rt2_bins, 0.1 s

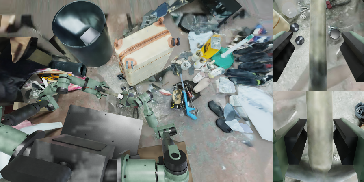R 343 -60 263, 18 44 -88, 98 -13 14, 29. L 347 49 320, 5 -53 -85, -99 9 -12, 53. Camera 175 -213 1311, 22 4 -97, 21 -98 1

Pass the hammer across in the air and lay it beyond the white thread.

0 127 130 128 129 128 129 255 127 125 129 126 128 126 68
